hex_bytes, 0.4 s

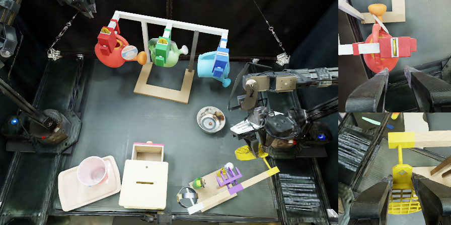R 285 602 173, 28 66 -69, -92 -1 -38, 24. L -249 466 610, 34 94 -7, -22 1 -98, 21. Camera 840, 2 89 45, 100 -2 0

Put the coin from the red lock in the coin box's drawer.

7FC7FF838800800800B6D800800800800800800AD1
